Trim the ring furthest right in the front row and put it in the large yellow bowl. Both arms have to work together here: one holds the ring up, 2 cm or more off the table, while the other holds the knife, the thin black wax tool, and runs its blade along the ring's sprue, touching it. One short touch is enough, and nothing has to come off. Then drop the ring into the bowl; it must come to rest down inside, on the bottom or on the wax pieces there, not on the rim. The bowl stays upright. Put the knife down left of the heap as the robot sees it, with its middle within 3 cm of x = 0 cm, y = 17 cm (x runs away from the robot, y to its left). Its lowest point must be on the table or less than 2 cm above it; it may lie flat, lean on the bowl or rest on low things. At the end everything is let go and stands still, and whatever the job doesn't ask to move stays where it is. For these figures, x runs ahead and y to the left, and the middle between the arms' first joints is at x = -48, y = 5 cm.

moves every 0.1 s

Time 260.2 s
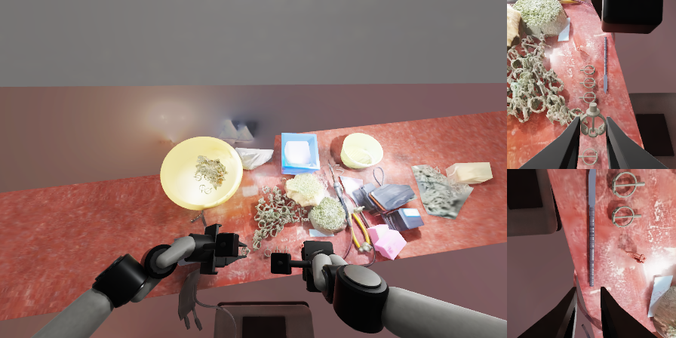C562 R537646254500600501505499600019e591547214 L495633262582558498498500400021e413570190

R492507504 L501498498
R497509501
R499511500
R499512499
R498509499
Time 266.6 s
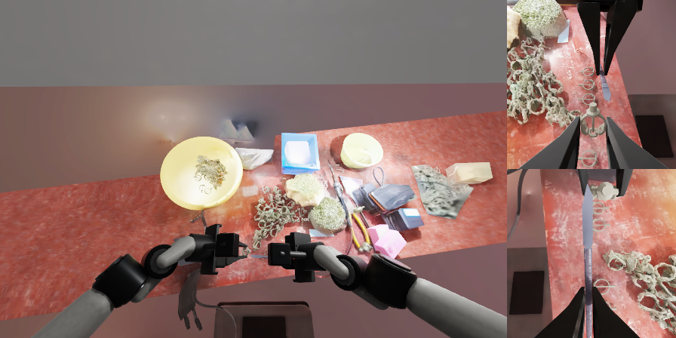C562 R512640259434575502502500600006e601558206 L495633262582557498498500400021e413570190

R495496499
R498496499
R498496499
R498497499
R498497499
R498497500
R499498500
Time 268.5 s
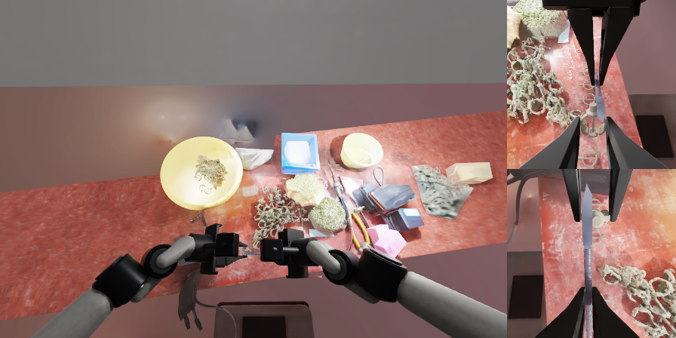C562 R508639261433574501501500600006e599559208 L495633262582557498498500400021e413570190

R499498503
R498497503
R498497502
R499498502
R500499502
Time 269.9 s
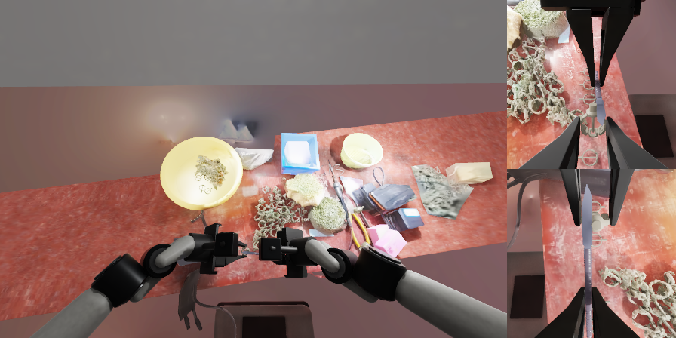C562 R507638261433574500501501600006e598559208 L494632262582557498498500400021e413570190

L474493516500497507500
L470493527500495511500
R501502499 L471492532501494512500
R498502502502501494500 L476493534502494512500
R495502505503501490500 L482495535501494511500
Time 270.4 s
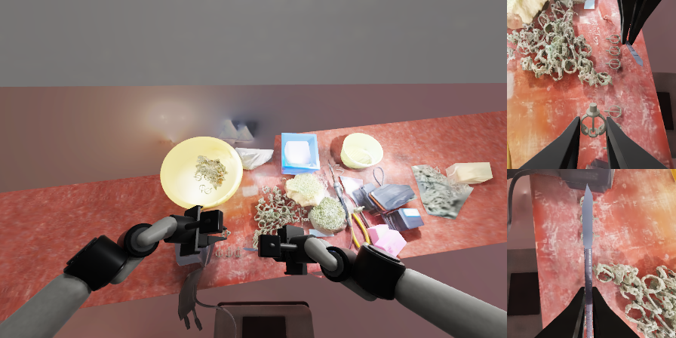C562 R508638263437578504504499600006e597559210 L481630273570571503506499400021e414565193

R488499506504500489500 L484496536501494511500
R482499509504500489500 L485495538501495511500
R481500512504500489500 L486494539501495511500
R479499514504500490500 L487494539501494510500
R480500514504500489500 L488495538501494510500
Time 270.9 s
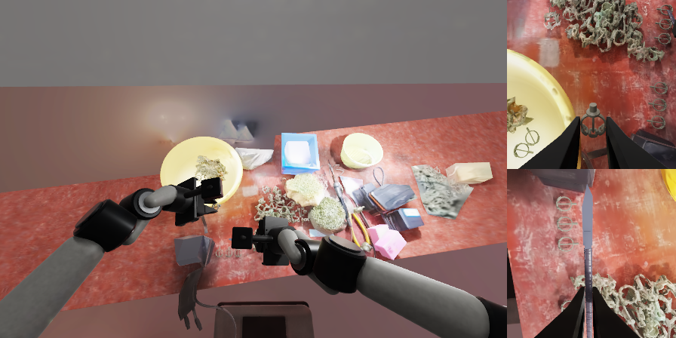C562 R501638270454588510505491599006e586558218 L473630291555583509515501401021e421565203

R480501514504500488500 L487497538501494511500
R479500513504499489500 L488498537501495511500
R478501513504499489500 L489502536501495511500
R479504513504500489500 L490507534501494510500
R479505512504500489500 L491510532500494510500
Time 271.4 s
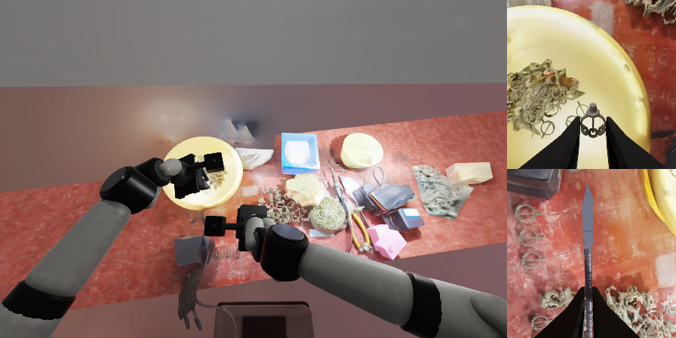C562 R492639278473595519504482598006e569558225 L465633308535592514523506403021e432565214

R482512507503500489500 L493518526500495509500
R485517505504500489500 L495522522501496508500
R488520502503500489500 L496526517501496508500
R491513498501500494500 L499516511501498505500
R493516496501500494500 L502511509
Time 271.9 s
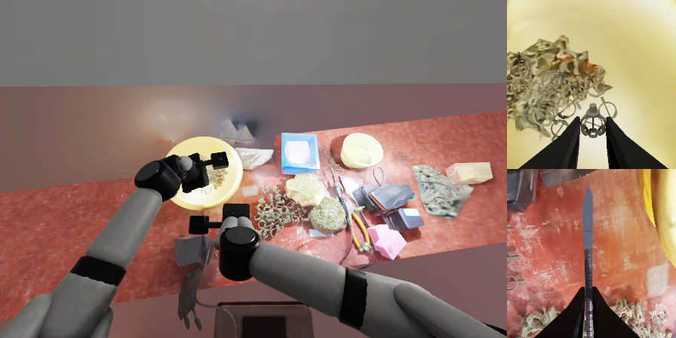C562 R487645282489596525502475597006e553560228 L462644315523596514528507404021e446568222

R497520498502500491500 L499512510
R496523496501500491500 L496518506
R491517494501500494500 L500515505
R494510496501500497500 L502509503
R497510495 L503505501
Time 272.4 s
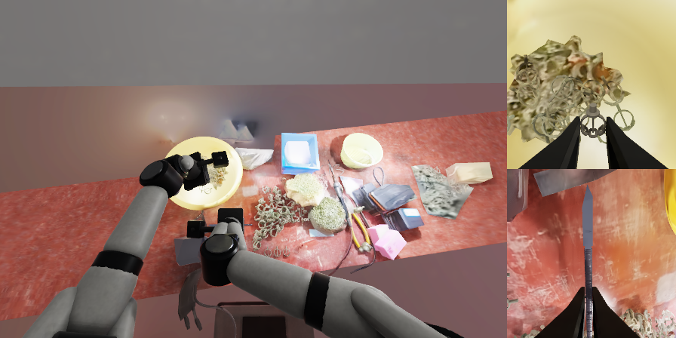C562 R486652282500596528500472596006e544564227 L461648318523596515528509404021e452569225

R499510498 L500502501
R500511498 L498502501
R499510497 L498502501
R495508496 L498502501
R495508496 L499501500
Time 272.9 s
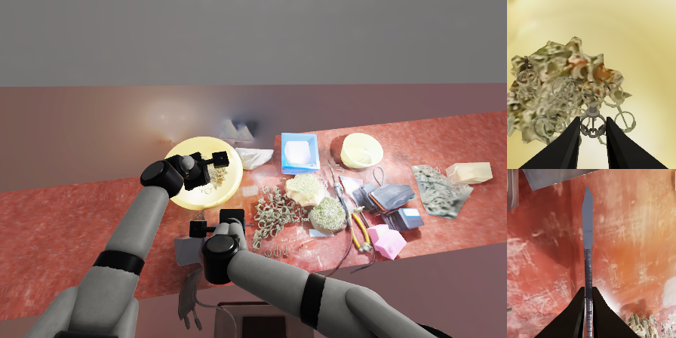C562 R487655282501596528501472596006e543566226 L461648318522596516528509404021e453569225

R497508497 L499501500
R498508497
R498505497
R498504497
R498503497
R498503497
R498503497
R498503497
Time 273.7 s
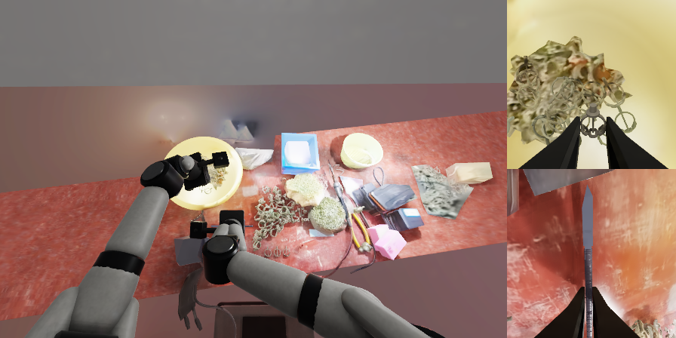C562 R486657282501596528501472596006e542567226 L461648318522596516528510404021e453569225

R498502498
hold
hold
hold
R501501500500500500514 L500500500500499500514
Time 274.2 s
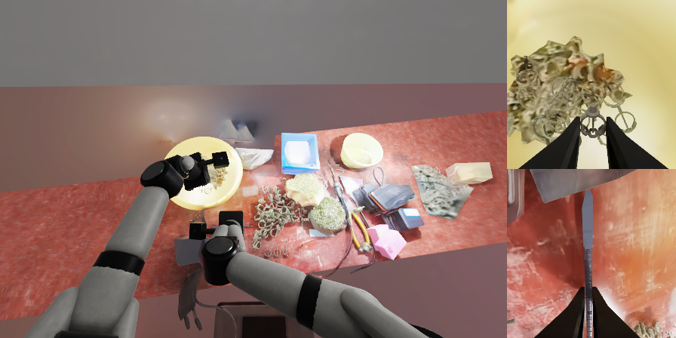C562 R486657282501596528500472596008e542567226 L461648319522596516528510404023e453569225

R501500500500500500513 L500500500500499500514
R500500500500500500508 L500499500500500500508
L501500500
hold
hold
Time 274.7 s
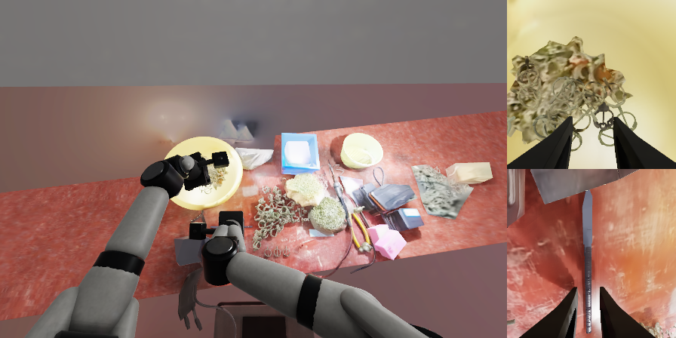C562 R486657282501596528500472596017e543567226 L461648319522596516528510405034e452568225

R500492500 L499489500
R501484500 L499478500
R503471496 L495461498
R509462495 L488446496
R512466494 L486447495
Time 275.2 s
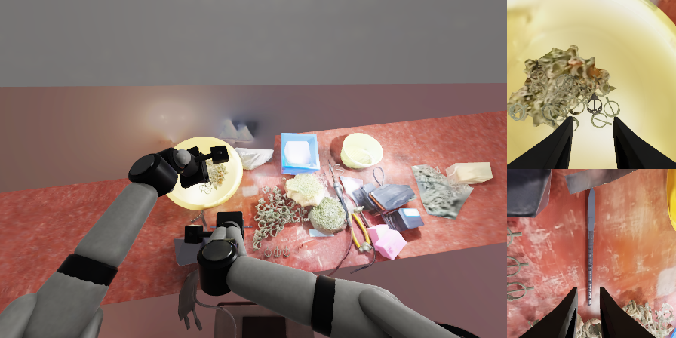C562 R486647278500596528498472596017e547562227 L462635316523596516527509404034e443564222

R513472495 L486458494
R509484498 L491479495
R504493502 L496493498
R501497501 L499500497
R500497501 L500500498
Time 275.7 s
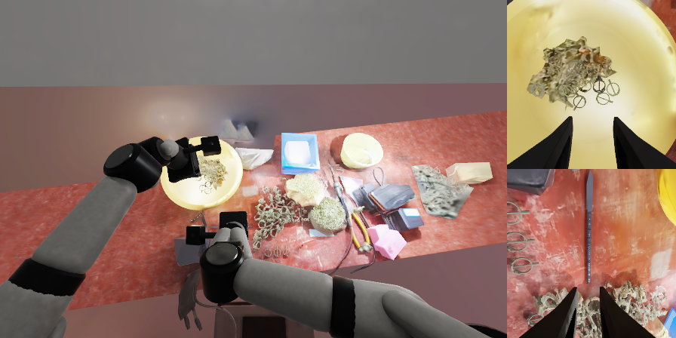C562 R489642277500596528498472596017e551558228 L459626315522596517528510405034e438559219

R501497501
R501497501
R501497501
R500498501
hold
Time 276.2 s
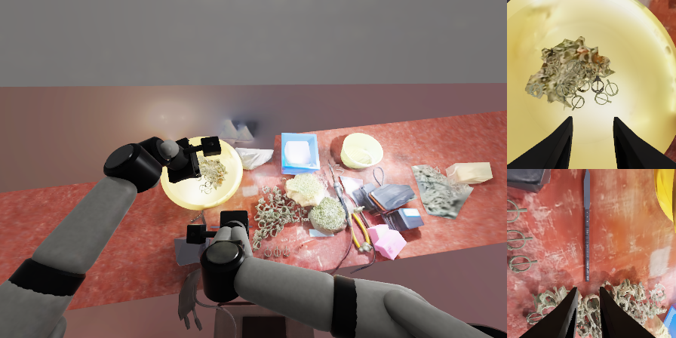C562 R489642278501596528499472596017e552558228 L459626315523596516528510404034e438559219

hold
hold
hold
hold
hold
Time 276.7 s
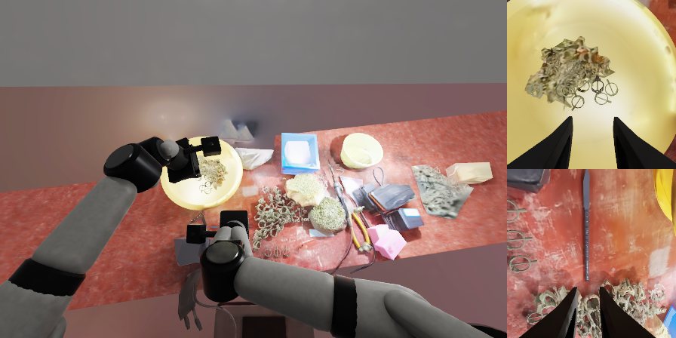C562 R489641278501596528499472596017e552558228 L459626315523596516528510404034e438559219

hold
hold
hold
hold
hold
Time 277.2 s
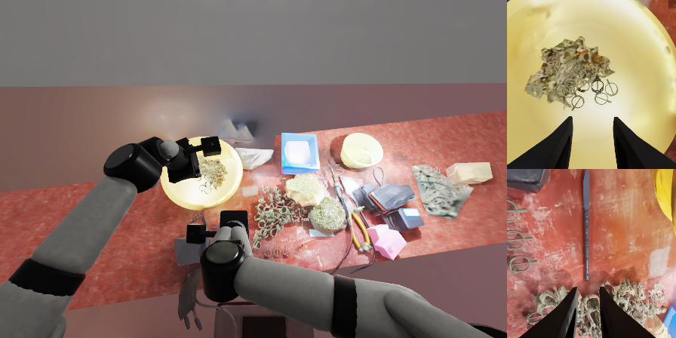C562 R489641278501596528499472596017e552558228 L459626315523596516528510404034e438559219

done
